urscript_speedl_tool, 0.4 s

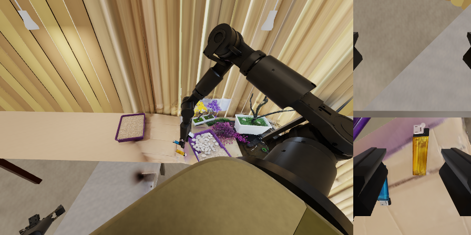R 54 677 493, 0 100 0, -48 0 -88, 44. L -657 788 134, -45 69 57, 80 2 60, 77. Base. Head -34 41. Camera 795, 0 67 75, 100 0 0

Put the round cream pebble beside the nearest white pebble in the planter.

speedl(in_tool([0.049, -0.016, 0.023, -0.05, 0.09, -0.42]), a=5) # right
rq_move(107) # right
speedl(in_tool([0.000, 0.000, 0.000, 0.00, 0.00, 0.00]), a=5) # left
rq_move(0) # left
set_base([0.000, 0.000, 0.000])
set_head([0.00, 0.00])
